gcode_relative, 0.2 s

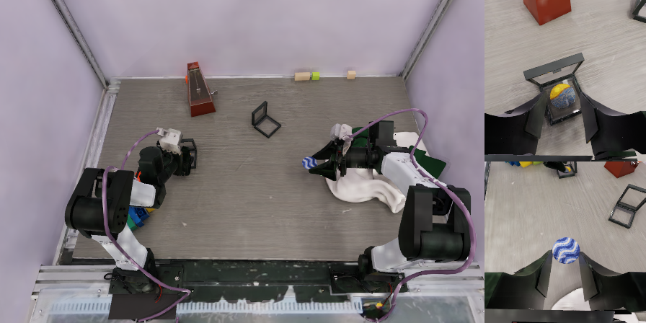R 299 -174 130, 23 94 -27, 97 -24 -1, 42. L 388 232 39, 88 -31 -36, -34 -94 0, 52. Camera -168 9 951, 50 3 -87, 0 -100 -3

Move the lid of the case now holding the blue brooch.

T1 G91 G1 X0.0 Y0.0 Z0.0 A0.0 B0.0 C0.0 S38.0
T2 G91 G1 X-13.0 Y-10.6 Z14.6 A0.4 B0.0 C-1.3 S50.8
